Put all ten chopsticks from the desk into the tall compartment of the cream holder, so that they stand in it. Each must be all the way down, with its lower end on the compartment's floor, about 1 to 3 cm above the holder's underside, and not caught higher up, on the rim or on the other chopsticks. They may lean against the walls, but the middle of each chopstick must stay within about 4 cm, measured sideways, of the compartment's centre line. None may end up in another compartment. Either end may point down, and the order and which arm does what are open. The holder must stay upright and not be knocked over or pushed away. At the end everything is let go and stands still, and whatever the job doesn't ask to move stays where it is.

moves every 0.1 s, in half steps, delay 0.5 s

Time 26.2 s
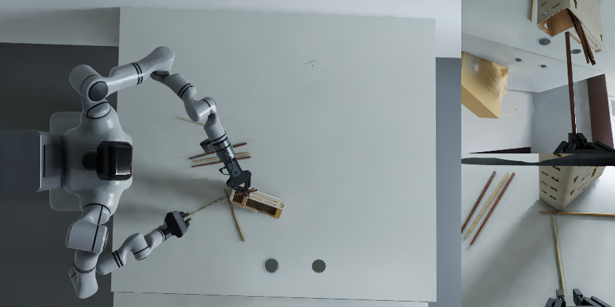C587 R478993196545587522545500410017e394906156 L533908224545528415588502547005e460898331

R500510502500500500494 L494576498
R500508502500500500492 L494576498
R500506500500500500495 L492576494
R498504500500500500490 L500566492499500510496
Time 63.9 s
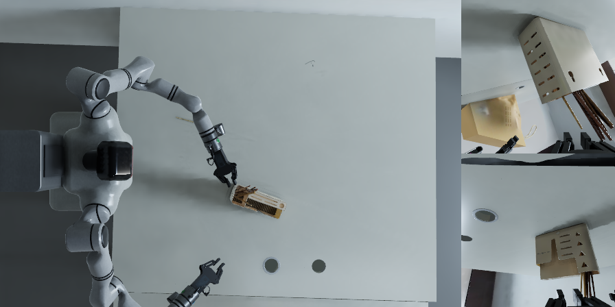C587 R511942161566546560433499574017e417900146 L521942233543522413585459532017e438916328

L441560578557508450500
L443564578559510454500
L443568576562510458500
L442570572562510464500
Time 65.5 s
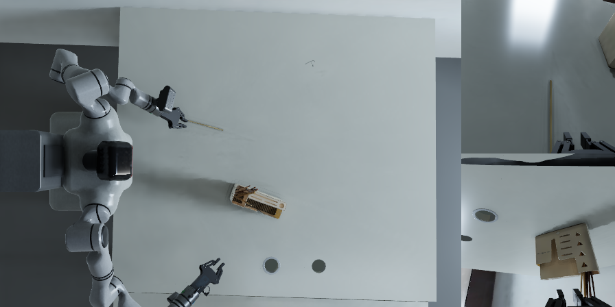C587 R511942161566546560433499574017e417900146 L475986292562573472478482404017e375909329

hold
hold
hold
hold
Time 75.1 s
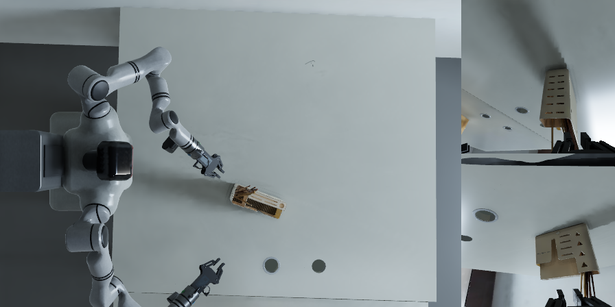C587 R511942161566546560433499574017e417900146 L511941241555565448561512579017e454903334

hold
hold
hold
hold
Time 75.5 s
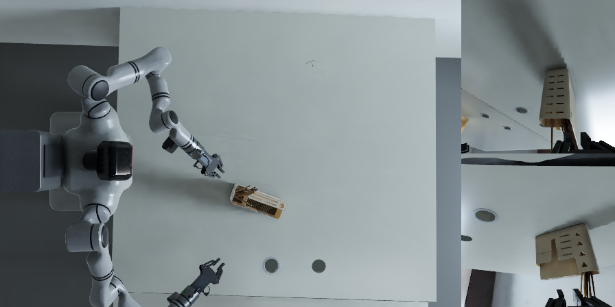C587 R511942161566546560433499574017e417900146 L511941241555565448560512579017e454903334

hold
hold
hold
hold
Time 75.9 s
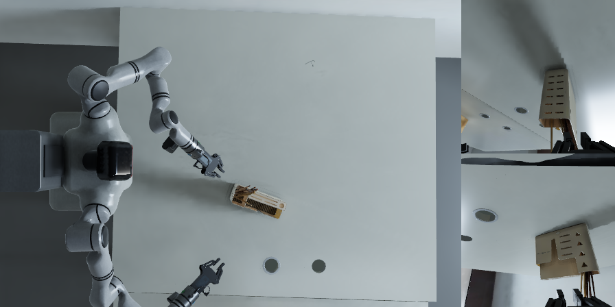C587 R511942161566546560433499574017e417900146 L511942241555565448560512579017e454903334

done
